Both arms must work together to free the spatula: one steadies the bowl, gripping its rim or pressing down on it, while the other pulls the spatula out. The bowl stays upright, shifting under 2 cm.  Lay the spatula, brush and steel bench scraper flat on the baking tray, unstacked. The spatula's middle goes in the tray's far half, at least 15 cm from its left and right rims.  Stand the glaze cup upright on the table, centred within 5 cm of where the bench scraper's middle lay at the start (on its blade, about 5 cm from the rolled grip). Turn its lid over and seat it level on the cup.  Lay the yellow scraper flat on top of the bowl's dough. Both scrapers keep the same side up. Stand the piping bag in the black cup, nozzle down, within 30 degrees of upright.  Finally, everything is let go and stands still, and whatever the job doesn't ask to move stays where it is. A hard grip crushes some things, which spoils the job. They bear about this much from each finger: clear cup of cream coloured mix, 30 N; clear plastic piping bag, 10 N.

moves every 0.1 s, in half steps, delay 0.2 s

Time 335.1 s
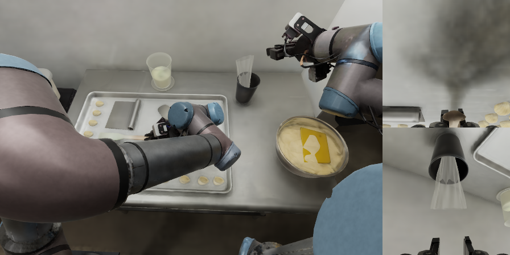C558 R565610395462559571411499454030 L453678348418558504495500400012

hold
hold
hold
hold
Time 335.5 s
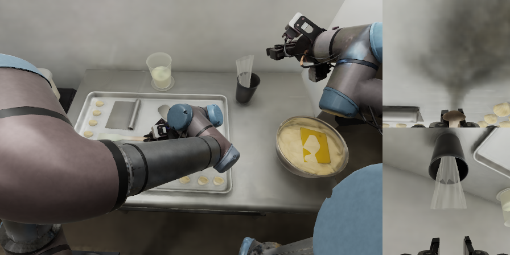C558 R565610395462559571411499454030 L453679348418557505495500400012

L502510500
L502520500
L500528500
L500534500
L500534500
L500532500
L500524500498500500520
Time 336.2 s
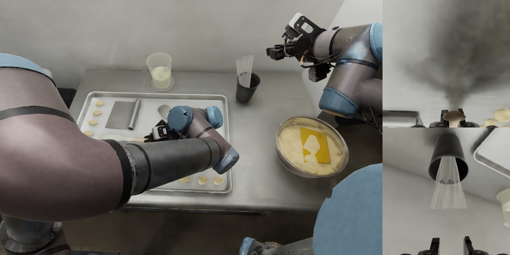C558 R565610395462559571411499454030 L453681348418557505495501400012

L498518500498500500520
L498510500498500500520
L498506500498500502520
L498504500500500502516
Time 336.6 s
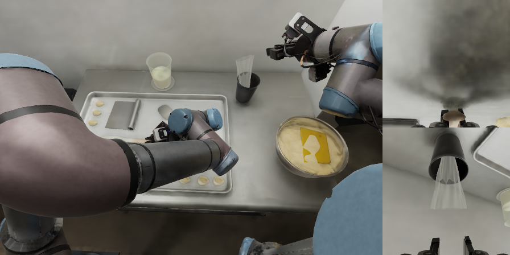C558 R565610395462559571411499454030 L453684348418558505494500400014

L498504500
hold
hold
hold
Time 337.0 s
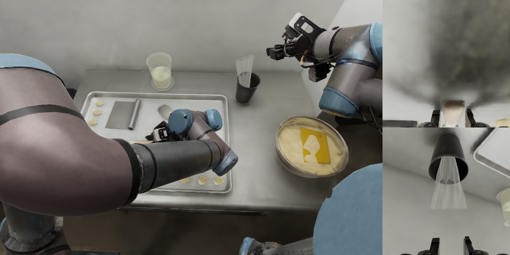C558 R565610395462559571411499454030 L453685348418557505494500400032

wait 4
L500472500
L502444500
L509418528495510495500
L517400554487520492500
L525392588480534488500
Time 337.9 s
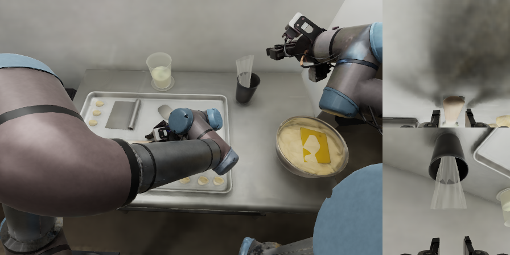C558 R565610395462559571411499454030 L453682348418557505494500400032

L531390611474544487500
L536388628472552485500
L538388639470556484500
L529414609478544488500
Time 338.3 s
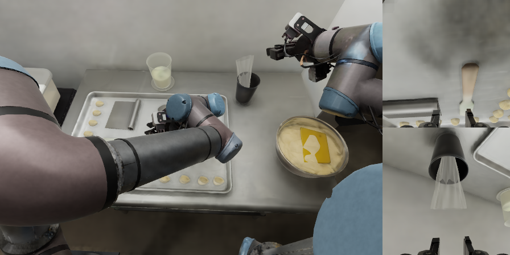C558 R565610395462559571411499454030 L456670357421561510482493402032

L531414611478544488500
L530412613476544487500
L534404624474550485500
L538396635470554484500
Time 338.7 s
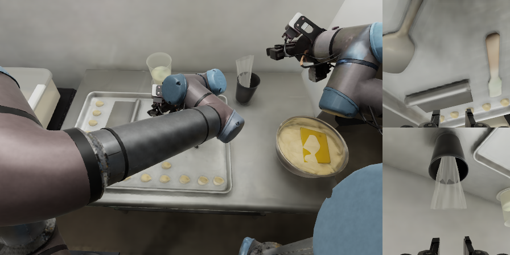C558 R565610395462559571411499454030 L460659372428567519462484409032

L539390641471556482500
L531414609476544487500
L531418611476544487500
L530416613476546487500
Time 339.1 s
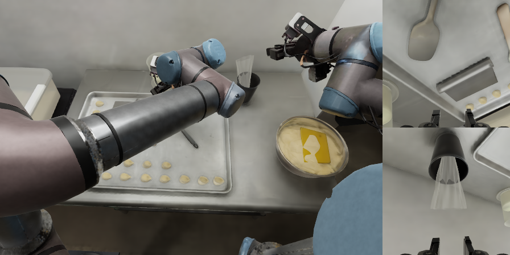C558 R565610395462559571411499454030 L465647387437574525442477421032

L534408624472550485500
L526426600478540488500
L518448570485528491500
L511470541493516495500
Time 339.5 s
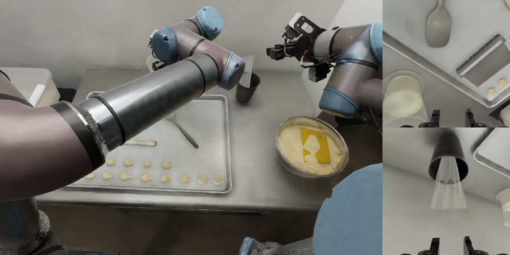C558 R565610395462559571411499454030 L469637401446580528427473437032

L505486519496508497500
L502494511
L501498504
hold
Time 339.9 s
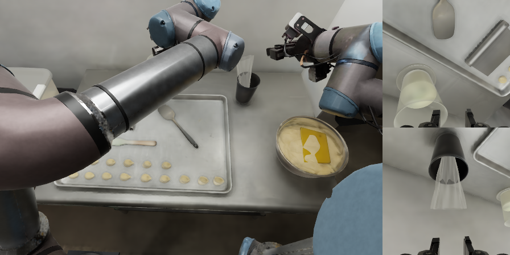C558 R565610395462559571411499454030 L470632407451582529421473445032

hold
hold
hold
L500504502498502500500
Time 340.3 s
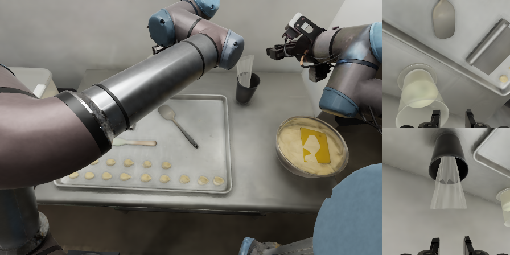C558 R565610395462559571411499454030 L471632408452583529421473445032

L504512513494508499500
L511524528487516496500
L520536548479526492500
L525548565474536489500
L530560581468544486500
L530566591468552484500
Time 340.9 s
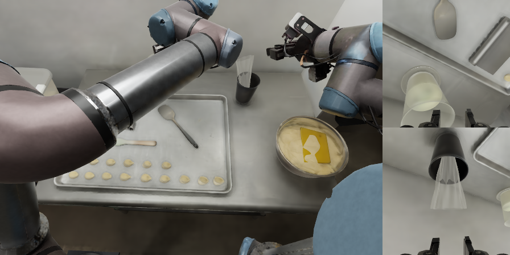C558 R565610395462559571411499454030 L472634411455585527417471451032

L531570597469556482500
L527568596473558483500
L524564592477554484500
L518554579482548485500
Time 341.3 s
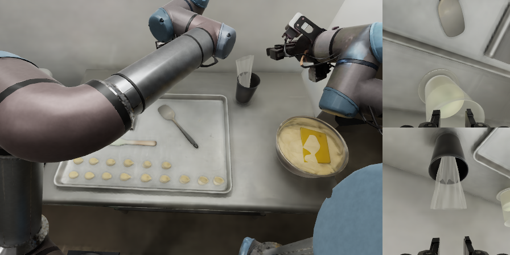C558 R565610395462559571411499454030 L475642421465591524408472473032

L514540559486536489500
L507526538491524492500
L504516523495514495500
L502508513498508498500
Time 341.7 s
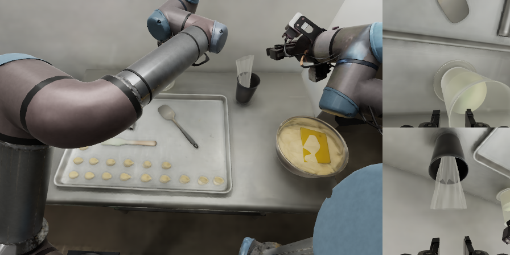C558 R565610395462559571411499454030 L478649431476595522403477494032

L501504506
hold
hold
hold
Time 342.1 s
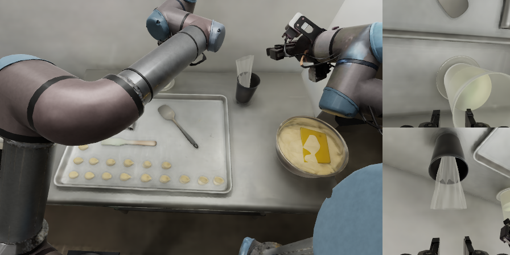C558 R565610395462559571411499454030 L478650433478595521402478499032

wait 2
L498512502
L495522503
L493532505500500500493
L493536507500500500493
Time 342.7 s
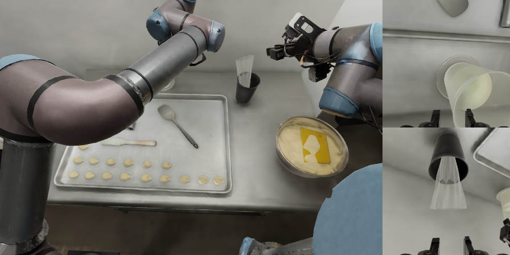C558 R565610395462559571411499454030 L478650433478595521402478500032

L493536507500500500493
L493534507
L493532507
L493532507
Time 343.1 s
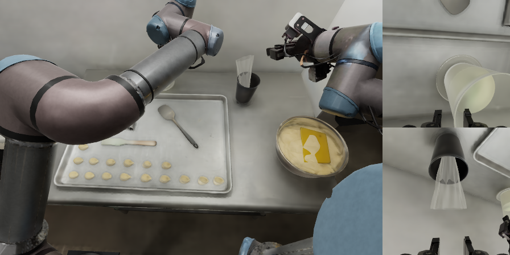C558 R565610395462559571411499454030 L477654434478595521402478500026

L493532507
L493530507
L495524505500500500482
L497516504500500500482
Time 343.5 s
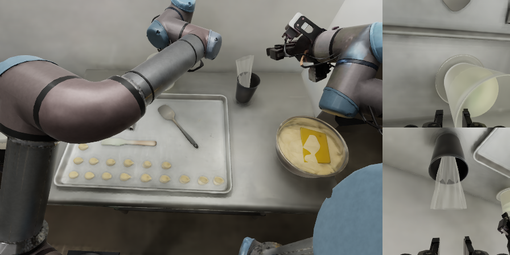C558 R565610395462559571411499454030 L476658435478595521402478500025

L498508502500500500482
L500504502
L500502502500500500492
hold
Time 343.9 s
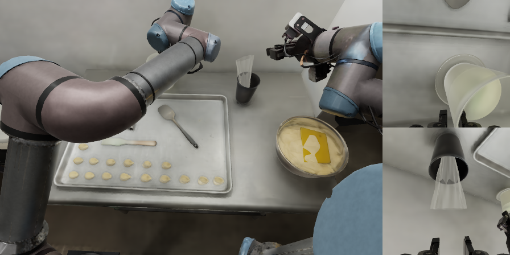C558 R565610395462559571411499454030 L476661435478595521402478500011

hold
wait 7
L506498499499500508500
L514496499499500514500
L516488499499500516500
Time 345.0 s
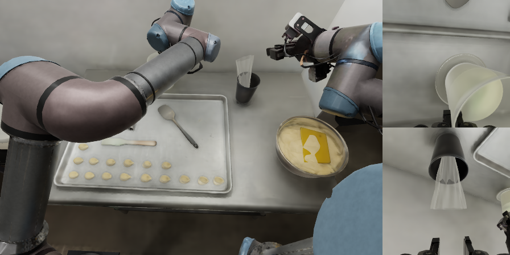C558 R565610395462559571411499454030 L476661435478595521403478500007

L520478500501500516500
L514464501500500512500
L508454501501500508500
L489448502500500502500
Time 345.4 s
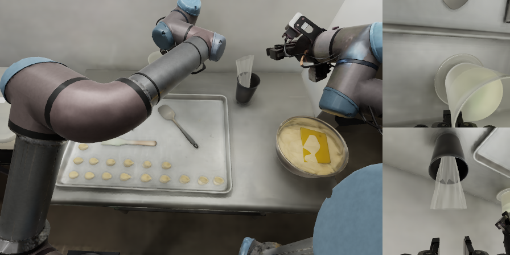C558 R565610395462559571411499454030 L477660435472594521404472500007

L469446504501500496500
L452444506501500492500
L435440509502500490500
L430442508502500490500
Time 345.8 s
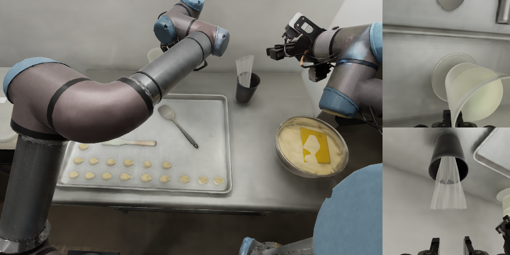C558 R565610395462559571411499454030 L476655435471593521405470500007

L426446507502500490500
L424446506500500490500
L423446508500500488500
L442458506501500492500
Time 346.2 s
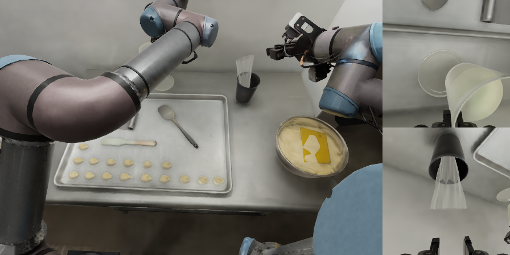C558 R565610395462559571411499454030 L468648436474594521404474500007

L460468505501500494500
L479480502
L490488500
L496492501
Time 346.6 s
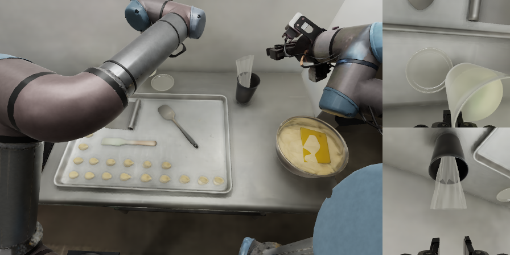C558 R565610395462559571411499454030 L461644437477595521403477500007

L498494500
L500494500
hold
hold
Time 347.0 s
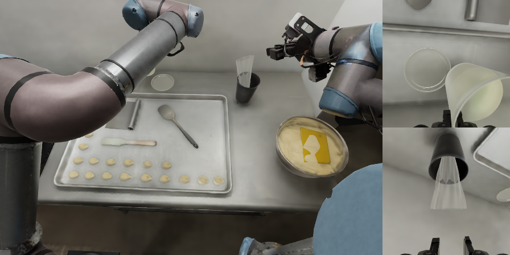C558 R565610395462559571411499454030 L460643437478595521403477500007

hold
hold
hold
hold
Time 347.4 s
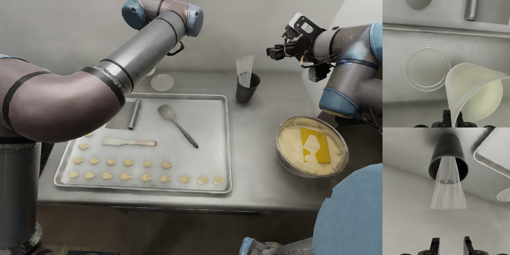C558 R565610395462559571411499454030 L460642437478595521403478500007

L490508500
L479514502
L469518502
L460520505
L458522505
L457524504
L457524504
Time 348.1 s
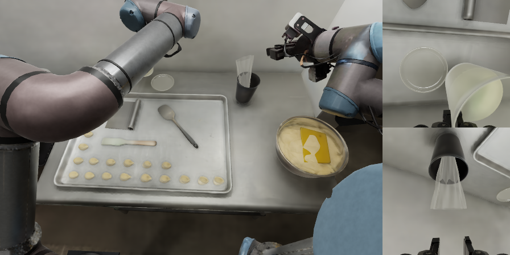C558 R565610395462559571411499454030 L457644438478595521403478500007

L457524504
L457524504
L457524504
L455524504
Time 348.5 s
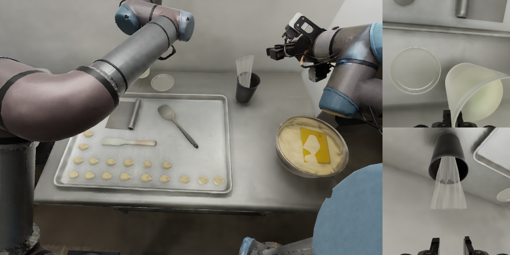C558 R565610395462559571411499454030 L452647438478595521403478500007

L455524504
L455524504
L455524504
L455524504
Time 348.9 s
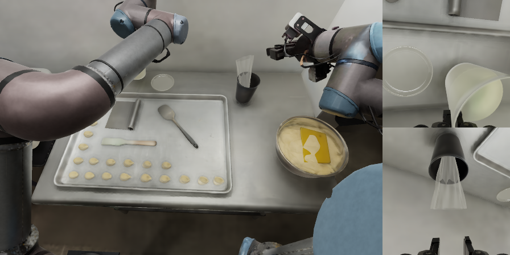C558 R565610395462559571411499454030 L446650439478595521403478500007

L457524504
L457524504
L456524506
L454524506
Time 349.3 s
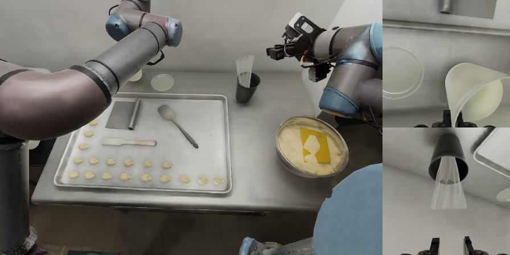C558 R565610395462559571411499454030 L441653439478595521403478500007

L455526504
L458530505
L461530503
L471530503
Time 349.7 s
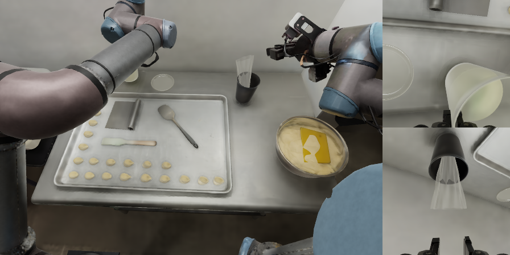C558 R565610395462559571411499454030 L436655440478595522402478500007

L479530502
L486530501
L492530501
L494526499
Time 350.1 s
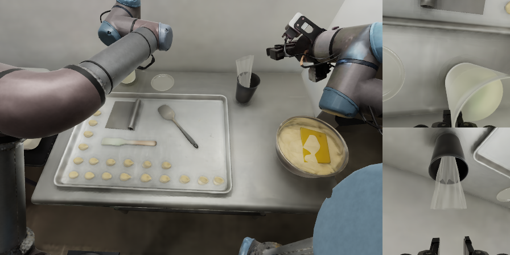C558 R565610395462559571411499454030 L432658440478595522402478500007

L496520499
L498514500500500500518
L498510500500500500518
L498508500500500500518
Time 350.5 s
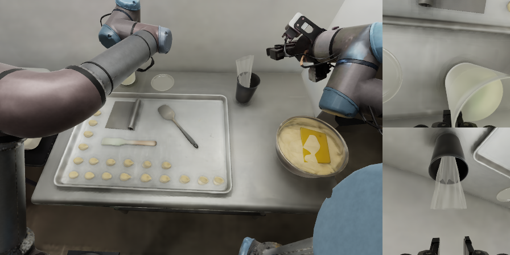C558 R565610395462559571411499454030 L432660440478595522402478500007

L498506500498500500518
L498506500498500500508
L500504500
hold
